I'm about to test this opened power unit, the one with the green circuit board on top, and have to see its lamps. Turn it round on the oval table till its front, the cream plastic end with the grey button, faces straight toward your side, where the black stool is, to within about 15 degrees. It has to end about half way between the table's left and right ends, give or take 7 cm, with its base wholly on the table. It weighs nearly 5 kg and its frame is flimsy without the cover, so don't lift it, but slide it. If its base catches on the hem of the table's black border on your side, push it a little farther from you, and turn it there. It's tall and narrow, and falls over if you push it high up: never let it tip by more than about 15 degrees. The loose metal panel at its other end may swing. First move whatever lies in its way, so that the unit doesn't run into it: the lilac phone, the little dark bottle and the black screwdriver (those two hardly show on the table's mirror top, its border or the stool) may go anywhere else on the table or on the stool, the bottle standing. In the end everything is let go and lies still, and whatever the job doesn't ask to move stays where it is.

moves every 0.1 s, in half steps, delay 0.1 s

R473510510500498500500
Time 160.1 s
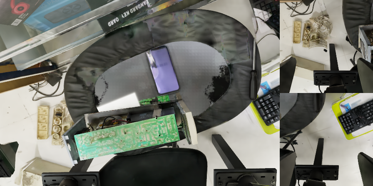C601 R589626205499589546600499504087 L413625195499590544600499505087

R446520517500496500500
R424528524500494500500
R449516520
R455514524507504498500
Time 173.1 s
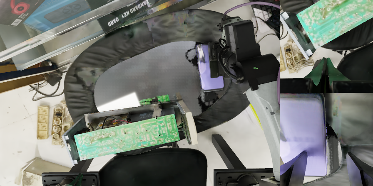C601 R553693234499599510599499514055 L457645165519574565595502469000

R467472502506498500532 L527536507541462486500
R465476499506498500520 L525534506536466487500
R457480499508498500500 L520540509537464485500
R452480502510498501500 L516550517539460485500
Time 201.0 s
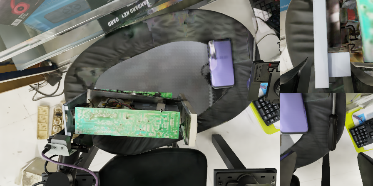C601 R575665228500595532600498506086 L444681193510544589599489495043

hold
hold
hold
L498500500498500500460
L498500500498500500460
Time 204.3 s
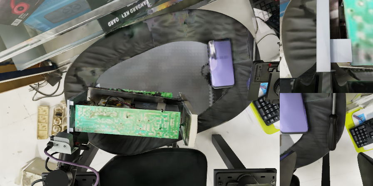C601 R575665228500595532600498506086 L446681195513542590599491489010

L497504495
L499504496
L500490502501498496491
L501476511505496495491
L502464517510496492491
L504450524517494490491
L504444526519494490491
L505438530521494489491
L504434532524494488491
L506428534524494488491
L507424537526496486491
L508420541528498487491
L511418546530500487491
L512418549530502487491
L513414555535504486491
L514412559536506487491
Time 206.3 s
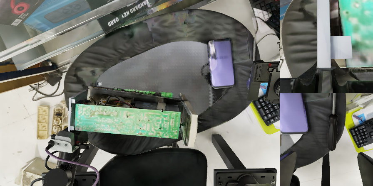C601 R575665228500595532600498506086 L446681196515542589599494486010

L497502487
L497504487
L497504487
L498504491
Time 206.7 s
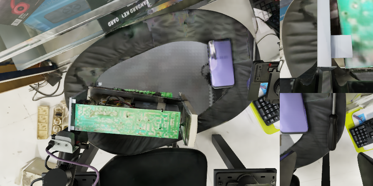C601 R575665228500595532600498506086 L446680196515542590599494486010

L498504493
L498504493
L499486504504494491491
L498468514508488484491
L499456520515488483491
L499444527519488482491
L501436529521490481491
L502430532526490480491
L503426536528490480491
L504422540528492480491
L504422542530494481491
L505422545530494481491
L507422547530496481491
L506418549532496481491
L507416553534498480491
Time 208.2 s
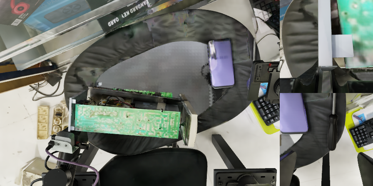C601 R575665228500595532600498506086 L446680196516542589599494486010

L507416555534498482491
L500500500500500500491
L500500500
L500496500
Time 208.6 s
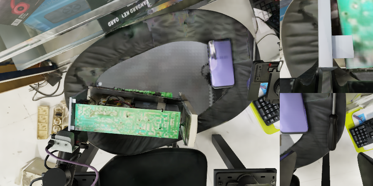C601 R575665228500595532600498506086 L446680196516542589599494485010

hold
L500478516511498497491
L502458533520498493491
L505458538522500493491
L508456543522504493491
L500500500500500500491
hold
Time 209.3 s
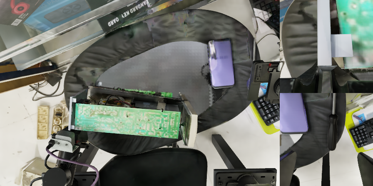C601 R575665228500595532600498506086 L446680197516541590599495484010

hold
L499504498
L498498501500498500491
L499494506502498499491
L498488508505496497491
L497482512507496498491
L497480514509496498491
L497476518511494497491
L497474518511496497491
L497474520511496497491
L498472522514496495491
L498472524514496495491
L499470527514498495491
L499470527514498495491
L501470529516498496491
L500470531516500494491
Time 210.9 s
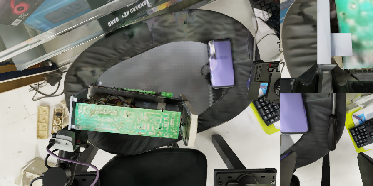C601 R575665228500595532600498506086 L446680197516541590599496484010

L500470531514500493491
L502470532514500493491
L500500500500500500491
L500500500
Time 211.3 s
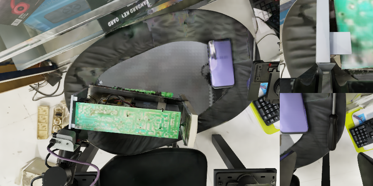C601 R575665228500595532600498506086 L446680198516541590599497484010

hold
hold
L500502500500500500519
L500502500498500500519
L500502500498500500516
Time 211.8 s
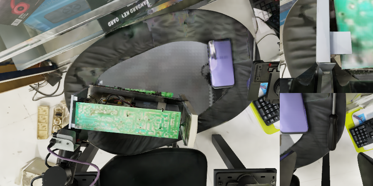C601 R575665228500595532600498506086 L445681198515541590599499484019

L512496501500502492500
L516494502502504490500
L516494502502504490500
L514494502502504490500
L506510477489502493500
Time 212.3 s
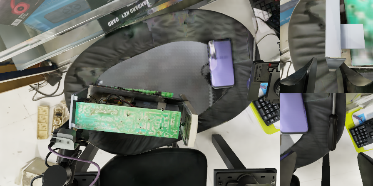C601 R575665228500595532600498506086 L444682198513543590599501485027

L498526452478500496500
L496526451478500498500
L486510457486490497500
L478498465493480496500
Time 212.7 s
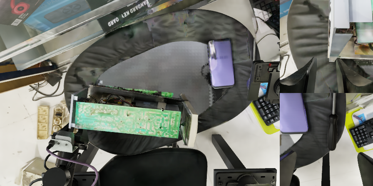C601 R575665228500595532600498506086 L443683194513547587599498486027

L489486477505476495500
L501482488512474495500
L509484498516472496472
L503484503518466494472
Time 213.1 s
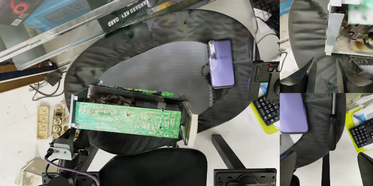C601 R575665228500595532600498506086 L445680190509544589600495492021

L525484506524468494486
L547482510530472489500
L536478513528478488500
L532478521528478487500
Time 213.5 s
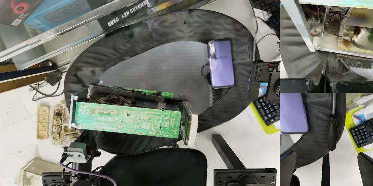C601 R575665228500595532600498506086 L453683189503540591600498497000

L532476527528482487500
L534478521526488488500
L532488521521492491500
L529482524523492489500
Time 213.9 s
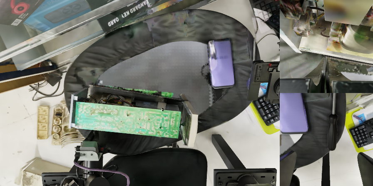C601 R575665228500595532600498506086 L457685191499535594600499501000

L524486520519494490500
L518492519516496494500
L513488520516496494500
L509494515511496499500
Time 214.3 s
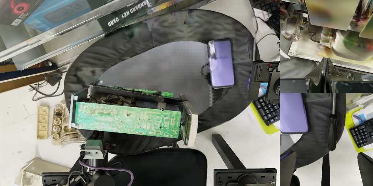C601 R575665228500595532600498506086 L461687193498530595600497503000

L503496511508496500500
L500494508508496502500
L496500507505496505500
L494504507503496505500
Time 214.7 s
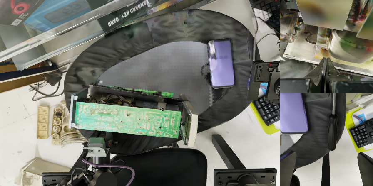C601 R575665228500595532600498506086 L462688194498529596600498503000

L492504506502496507500
L495500505503496505500
L495498503503496505500
L495498503
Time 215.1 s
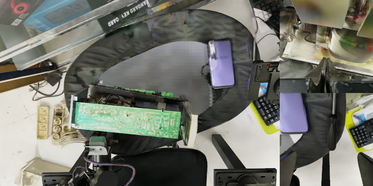C601 R575665228500595532600498506086 L462690195497529596600499503000

L495498503
L495498503
L495498503
L496498501
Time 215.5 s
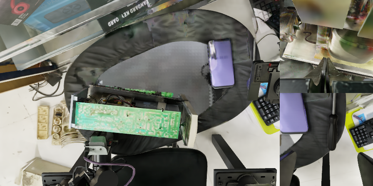C601 R575665228500595532600498506086 L462690195497529596600499504000

hold
hold
hold
hold
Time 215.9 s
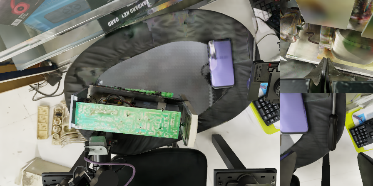C601 R575665228500595532600498506086 L461690195495528596600501505000

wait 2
L507498506499502496500
L510500511500502494500
L517492515501504490500
L522486518504504484500
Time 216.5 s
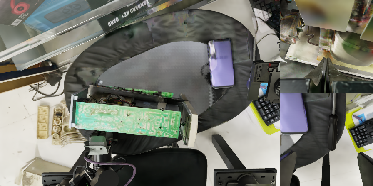C601 R575665228500595532600498506086 L461689195494528596600501506000

L528478520507506481500
L532476521507506479500
L533474523507508479500
L535474525510508478500
L534474527509510480500
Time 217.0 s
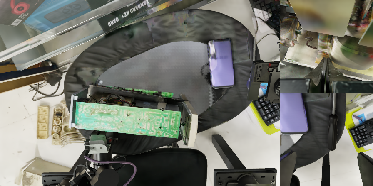C601 R575665228500595532600498506086 L461689196494528596600500506000

L536474530509512480500
L500500500500500500500
L500500500
L495496495
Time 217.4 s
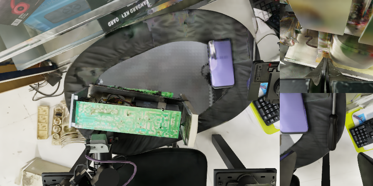C601 R575665228500595532600498506086 L461689196494528596600502506000

L497494495
L500494494
L499496496
L499496496
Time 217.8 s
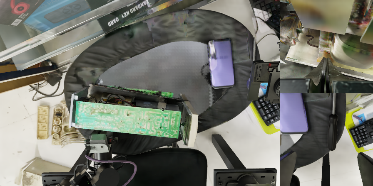C601 R575665228500595532600498506086 L461689196493528596600502506000

L501496496
L501496494
L501496496
L499498496
L497502495
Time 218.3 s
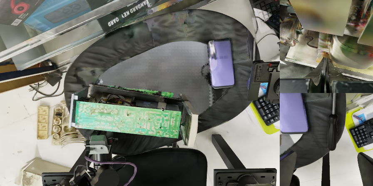C601 R575665228500595532600498506086 L461688196494527596600501506000

L497506495
L497506495
L497504497
L496502499
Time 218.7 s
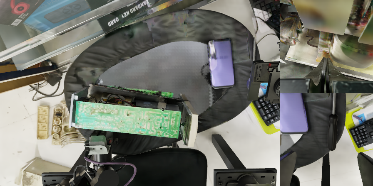C601 R575665228500595532600498506086 L461688196494527596600501506000

L498502500
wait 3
L505496505501500496500
L512490509504502493500
L517484513505502489500
L523480516505504487500
L532474537510514484500
L543468556513526481500
L546468572518538486500
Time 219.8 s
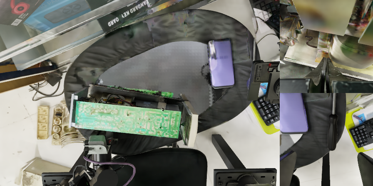C601 R575665228500595532600498506086 L461688197496527596600499505000

L500500500500500500500
L500500500500500500500
L499494489
L496500499
